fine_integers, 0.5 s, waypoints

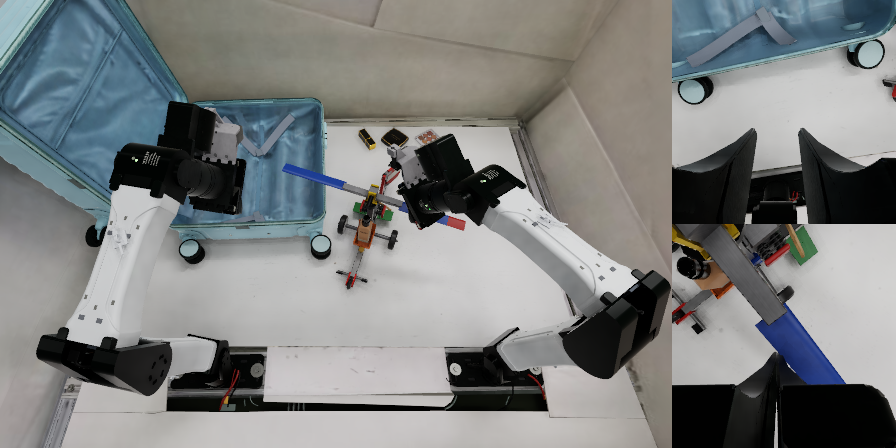R 290 -125 189, 46 32 -83, 58 -82 1, 0. L 269 252 273, 51 -10 -86, -19 -98 0, 36. Camera -115 39 850, 51 0 -86, -1 -100 -1
28982,-12488,18904,-27176,-8695,-8374,0,26889,25168,27308,29634,-2858,8271,3563

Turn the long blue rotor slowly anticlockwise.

34208,-13215,18469,-26897,-9237,-8031,0,26897,25194,27307,29648,-2852,8266,3606
